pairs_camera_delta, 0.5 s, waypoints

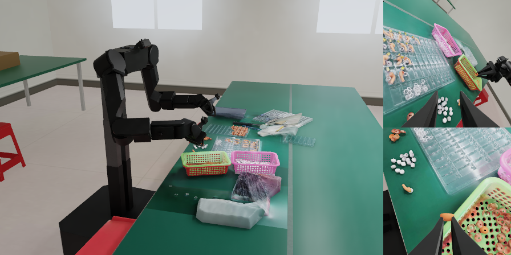R 47 84 1831, 38 55 75, 75 29 -59, 10. L 126 -81 2142, 40 53 -75, -54 -53 -66, 29. Camera 815, 0 -94 -34

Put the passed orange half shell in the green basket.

R: position x=+3 y=+24 z=-44 rotation rx=-10.6 ry=+4.2 rz=+9.2 grip=-4 | L: position x=+21 y=-16 z=+69 rotation rx=+5.8 ry=+0.5 rz=-9.2 grip=+1
